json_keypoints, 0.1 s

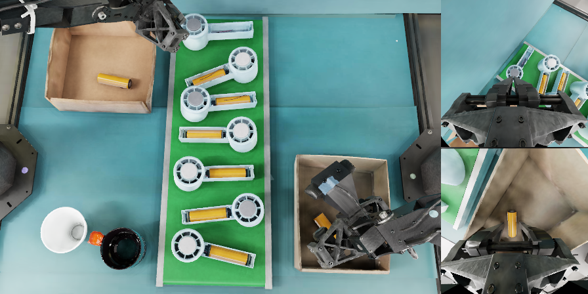R -106 -222 22, 6 17 -98, 59 -80 -11, 37. L 290 77 127, 39 -52 -76, -80 -60 1, 0. Camera -156 -17 781, 27 1 -96, 2 -100 -1
{"right": {"points": [-112.5, -242.6, 140.0, -122.6, -199.0, 25.1, -88.8, -244.4, 19.0]}, "left": {"points": [243.3, 139.4, 217.8, 281.8, 70.7, 126.6, 297.7, 82.8, 126.4]}}

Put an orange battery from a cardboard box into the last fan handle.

{"right": {"points": [-113.2, -243.0, 140.1, -122.3, -200.8, 25.0, -90.5, -243.2, 19.3]}, "left": {"points": [243.2, 139.5, 217.7, 281.8, 70.7, 126.8, 297.7, 82.8, 126.6]}}
